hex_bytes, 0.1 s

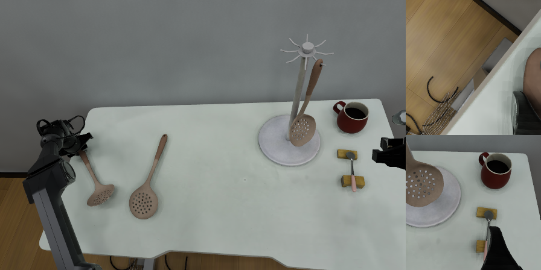R 322 535 294, 3 67 74, 100 1 -5, 37. L -595 864 535, -17 95 26, 83 0 56, 24. Camera 877, -12 83 54, 99 14 0

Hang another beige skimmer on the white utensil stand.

8008008008008008009F97CF88B7127F77F2821FFF
